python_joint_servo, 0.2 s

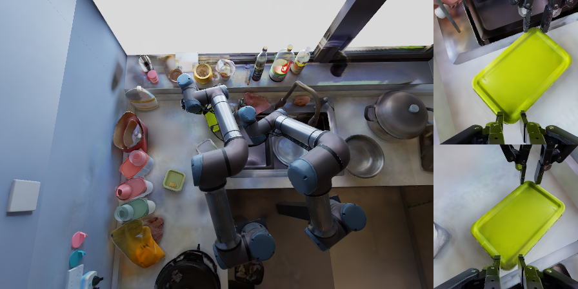R joints 107 -46 93 -155 -78 148, 650 177 77, 22 28 -93, 78 -62 0, 26. L joints 89 -31 53 -101 -103 -51, 779 275 72, -18 -21 -96, -79 62 1, 25. Camera 238 345 1339, 24 -7 -97, -28 -96 0
right.servo_j([1.864, -0.807, 1.630, -2.707, -1.363, 2.578])
right.gripper.move(0.026)
left.servo_j([1.554, -0.542, 0.924, -1.764, -1.795, -0.889])
left.gripper.move(0.025)

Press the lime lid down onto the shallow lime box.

right.servo_j([1.867, -0.780, 1.623, -2.725, -1.365, 2.581])
right.gripper.move(0.024)
left.servo_j([1.553, -0.535, 0.942, -1.799, -1.798, -0.889])
left.gripper.move(0.024)
